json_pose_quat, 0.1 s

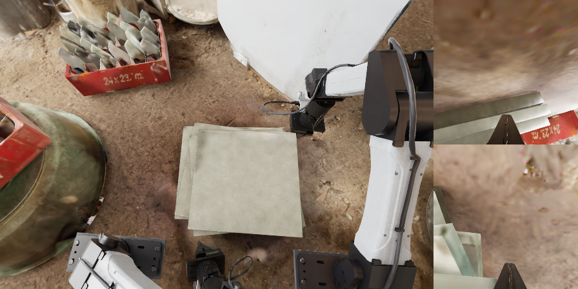R 398 -218 71, -9 9 -99, -3 -100 -9, 0. L 24 84 37, 56 35 -75, -24 94 26, 0. Camera 53 11 776, 38 6 -92, 7 -100 -3
{"right": {"position": [0.398, -0.218, 0.071], "rotation": [0.047, -0.998, 0.013, 0.043], "gripper": 0.000}, "left": {"position": [0.024, 0.084, 0.037], "rotation": [0.316, -0.073, 0.932, 0.162], "gripper": 0.000}}

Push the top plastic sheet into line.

{"right": {"position": [0.407, -0.168, 0.076], "rotation": [0.109, -0.993, -0.028, 0.041]}}
